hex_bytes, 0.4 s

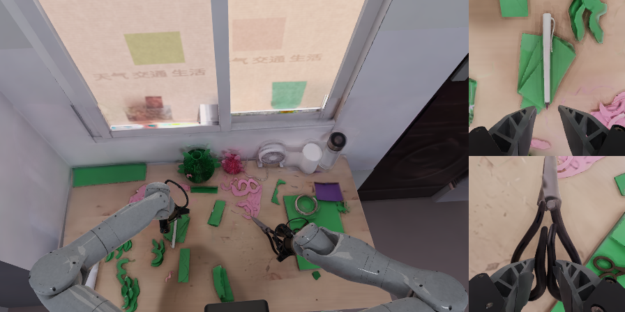R 174 1183 303, -25 94 24, 70 0 72, 25. L -233 1165 410, 0 98 17, -100 0 1, 25. Camera 1246, 0 87 50, 100 0 0

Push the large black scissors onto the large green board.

78B96D7CD8F17F9547FFF800800800800800800ADC
